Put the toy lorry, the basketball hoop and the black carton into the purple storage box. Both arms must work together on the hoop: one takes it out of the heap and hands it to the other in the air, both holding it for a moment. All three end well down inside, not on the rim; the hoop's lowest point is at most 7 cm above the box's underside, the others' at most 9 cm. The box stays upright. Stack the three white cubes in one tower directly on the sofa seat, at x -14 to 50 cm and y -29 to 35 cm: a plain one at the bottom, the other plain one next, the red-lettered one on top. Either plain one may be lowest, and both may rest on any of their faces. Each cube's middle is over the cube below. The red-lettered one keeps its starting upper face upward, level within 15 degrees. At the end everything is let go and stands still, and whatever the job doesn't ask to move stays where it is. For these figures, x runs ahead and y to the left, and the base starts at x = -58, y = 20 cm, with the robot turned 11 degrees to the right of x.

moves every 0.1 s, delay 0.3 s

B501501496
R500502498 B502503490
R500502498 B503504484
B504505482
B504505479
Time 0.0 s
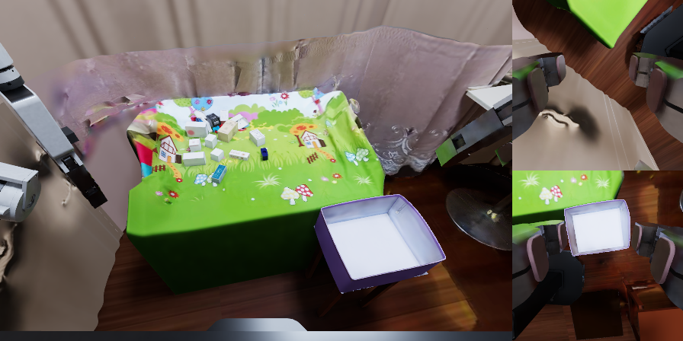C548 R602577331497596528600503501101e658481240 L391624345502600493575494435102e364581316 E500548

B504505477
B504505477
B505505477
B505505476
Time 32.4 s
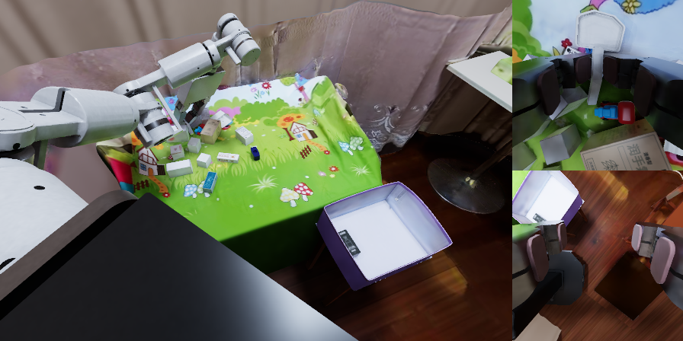C552 R639581259514596524582503443101e634485152 L426670447450586508559527576022e425594381 E534553

L504475498
L504479498
L503488499
L501496500
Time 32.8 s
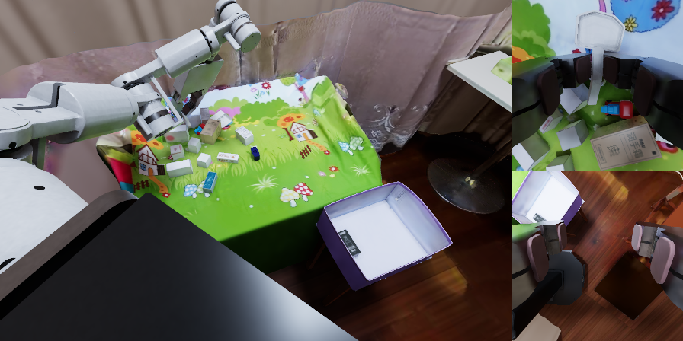C552 R639581259514596524582503443101e634485152 L426659447450586508559527576022e426590383 E534553

hold
hold
R495503507500503502500 L508498495499500498500
R490506513500506505500 L516497490498500496500
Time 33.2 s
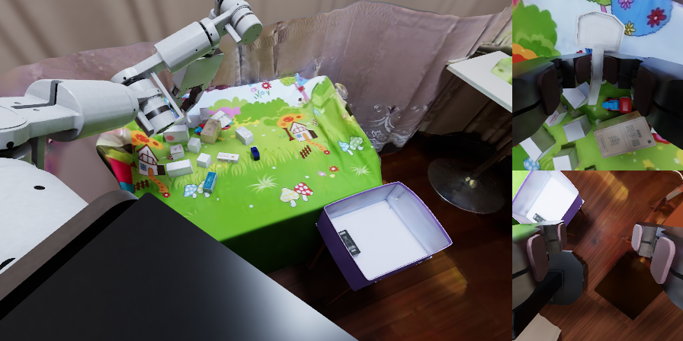C552 R639581259514596524582503443101e634484154 L427656446450586508559527576022e427588383 E534553

R482510521499509509500 L525495485496500493500
R477513528499512511500 L531494481495500492500
R471517536499516513500e493487540 L538492478494501490500
R467519541498519516500e494489545 L543491475494501489500
R466520542498520517500 L545492474494500489500
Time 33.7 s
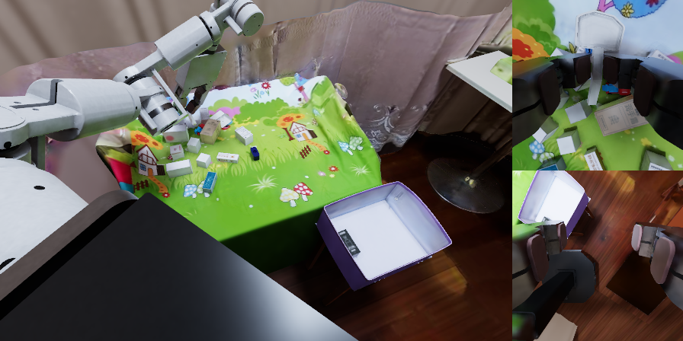C552 R632585267505597523573512433101e634482162 L436655440458591503561526575022e430587383 E534553

R465521543499519517500 L547494473493501488500
R465521543499519517500 L547495474493501488500
R465521543498520517500 L547497474493501488500
R465522543498520517500 L548499474493501489500
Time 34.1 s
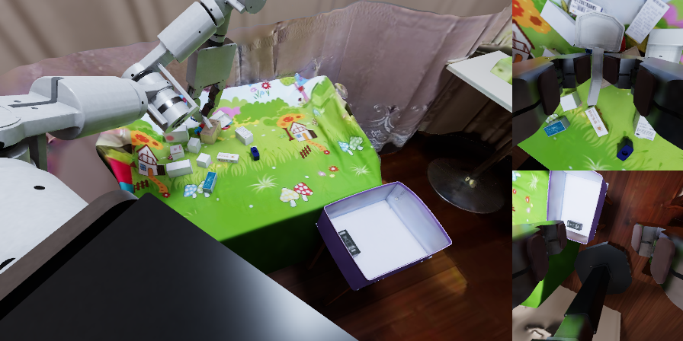C552 R615594288484596523542528413101e634480181 L457652428475597493567522571022e437585382 E534553

R465522543498519517500 L547500474493501489500
R464522543498519517500e517518531 L548501475493501489500
R464522543499519517500e520521528 L548502475493500489500
R463521542499519517500 L547502475493500489500
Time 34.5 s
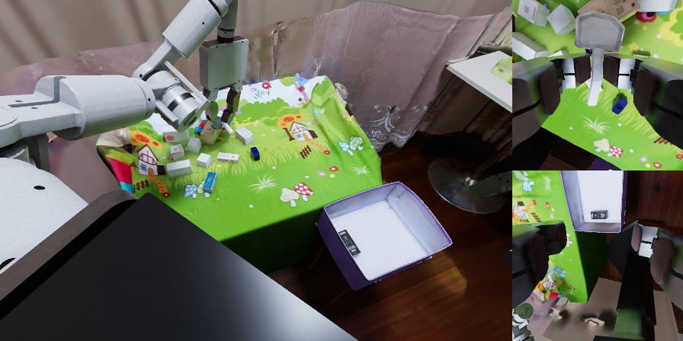C552 R601601304470591527511532406101e637483194 L475651418490598484571518568022e442585381 E534553

R464521541498520517500 L547502475493501489500
R463522542498519517500e514522527 L548502474493501489500
R463523541499519517500e516525527 L547502474493501489500
R461522541499519517500 L547503474493501489500
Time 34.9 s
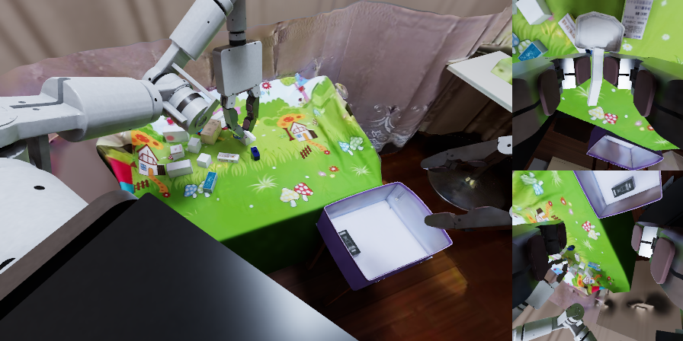C552 R587609324457582538474529408101e642490206 L495651408506597475574513566022e448587378 E534553

R463522540498519517500 L547503474493500489500
R462524541498518517500e500524536 L546502475493500489500
R462525541498518516500e498527539 L544503476494501489500
R464527537499514512500 L537502479495501491500
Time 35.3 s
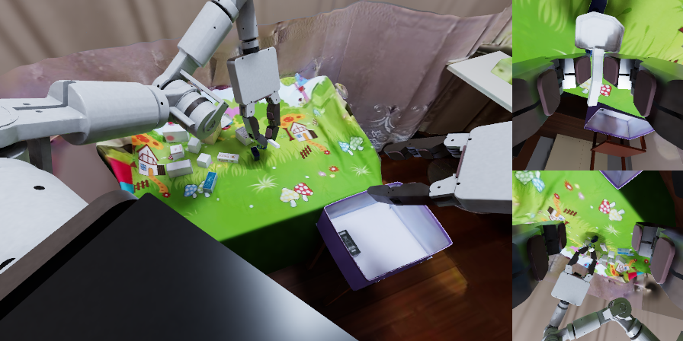C552 R571617343451570551442517420101e644499219 L515652397521591465576507564022e453590375 E534553

R465528533499509509500 L532502481495501493500
R473525526499505505500 L525502486496500494500
R480521520 L518501490497500496500
R489512509 L509501495
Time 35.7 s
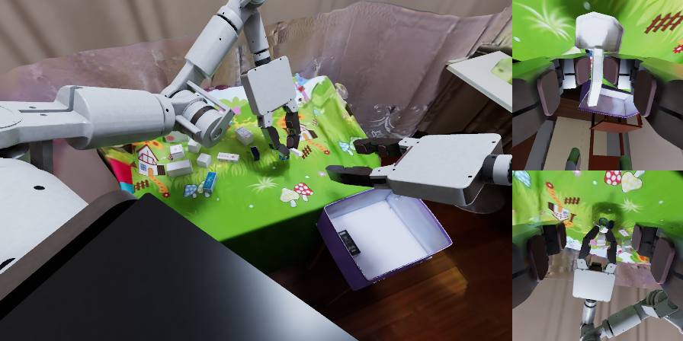C552 R555629361450561561424502435101e641509235 L533653387533584457577502563022e456594371 E534553

R496504502 L503500498
hold
hold
hold
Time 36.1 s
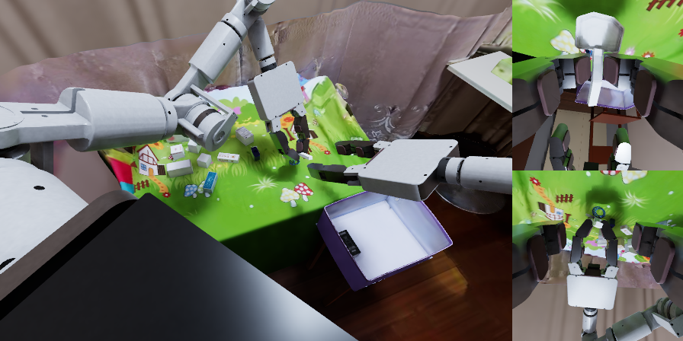C552 R551633364449561561424501435101e636513243 L536654385535582455577501563022e457595370 E534553

R496505505498505503482
R492510510497509505482
R486516514495511506481
R484518517494513507471
R484517516496509504496
R486516514498505502491
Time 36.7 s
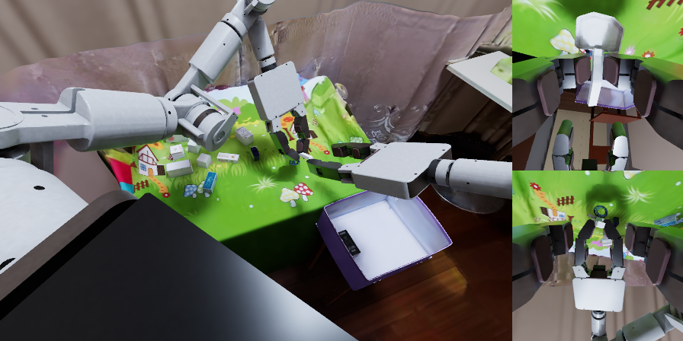C552 R549636369453560564416493446049e631514247 L536654385535582455578501563022e457595370 E534553

R488514515
R489514514
R490514514e483510513
R490514513e482510512
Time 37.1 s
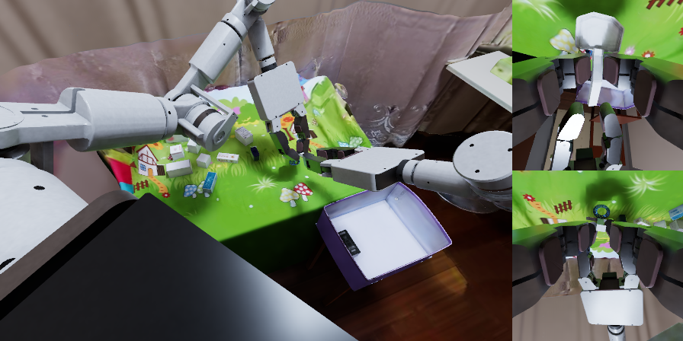C552 R543642375457561566412487455048e621516254 L536654385535582455577501563022e457595370 E534553

R493509506
R498503501
R500500500500500500475
R500500501500500500477
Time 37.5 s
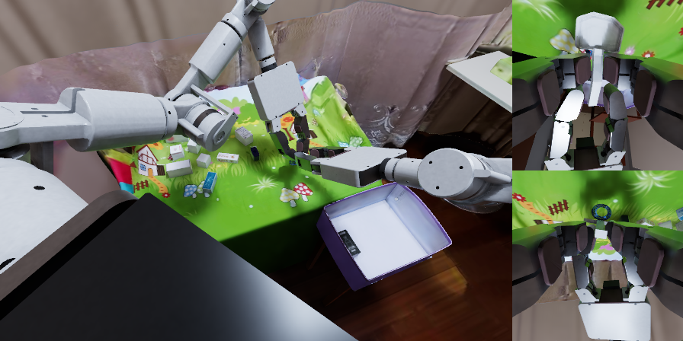C552 R539648380456561566412486455046e615520259 L536654385535582455577501563022e457595370 E534553

R500500501500500500505
hold
hold
hold
